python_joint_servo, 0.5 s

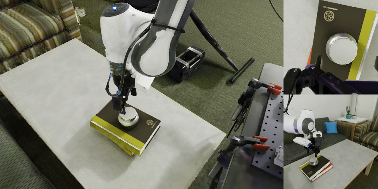R joints -9 52 14 -114 -32 160 21, 535 87 206, -7 0 -100, -15 99 1, 89. Camera 254 452 771, 35 -57 -75, -85 -53 0
arm.servo_j([-0.157, 0.904, 0.249, -1.984, -0.559, 2.787, 0.360])
arm.gripper.move(0.089)

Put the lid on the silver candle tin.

arm.servo_j([-0.166, 0.837, 0.251, -2.061, -0.557, 2.789, 0.363])
